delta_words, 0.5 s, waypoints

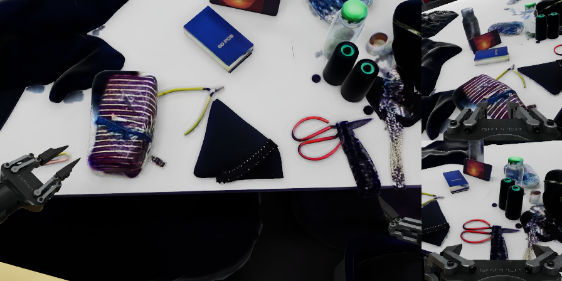R 335 798 202, -26 57 78, 95 -1 32, 102. L -247 797 259, 53 49 69, 71 18 -68, 30. Camera 969, 0 94 34, 100 0 0

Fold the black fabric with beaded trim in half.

L right 94 down 15 away 80 tipaway 6 cw 31 tipleft 12 close 2
